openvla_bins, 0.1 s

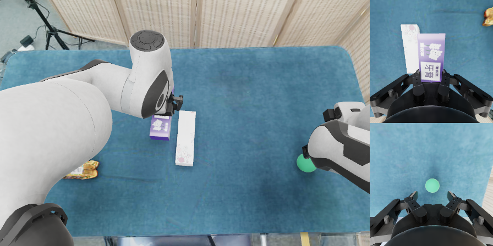R 403 95 735, 1 39 92, 100 -1 0, 85. L -72 -40 804, 1 39 92, -100 -6 4, 49. Camera 843, -1 -38 -92

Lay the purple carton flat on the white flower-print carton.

128 128 128 128 128 128 254 141 139 129 129 126 127 28
